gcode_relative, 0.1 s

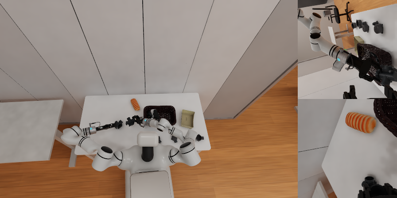R 381 88 154, 46 64 -62, -50 -39 -77, 37. L 289 242 265, 28 -94 -21, 19 27 -94, 61. Camera -190 -2 1444, 51 -3 -86, -5 -100 0

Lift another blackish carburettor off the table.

T1 G91 G1 X0.0 Y0.0 Z0.0 A4.7 B7.9 C-6.7 S0.0
T2 G91 G1 X1.9 Y-6.9 Z-2.9 A-0.1 B-0.1 C0.1 S62.0
